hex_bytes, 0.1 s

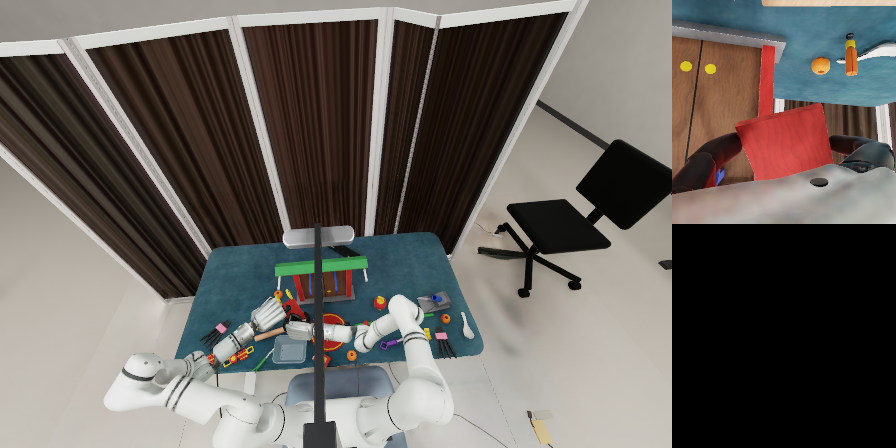R -203 1053 468, -22 53 82, -96 3 -28, 69, tips 0 89 126, -9 146 139, -14 82 80, -29 82 69, -48 84 66. L -262 963 441, 4 92 39, 80 -26 54, 80, tips -2 77 128, 11 147 140, 14 82 76, 29 81 63, 47 85 58. Camera 1255, -3 73 69, 100 4 0

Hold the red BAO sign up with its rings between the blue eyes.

80A8047FC800800800BE980080080080080080080080080080080080080080080080983683D80E82882F1C1800800800800800800800800800800800800800800800
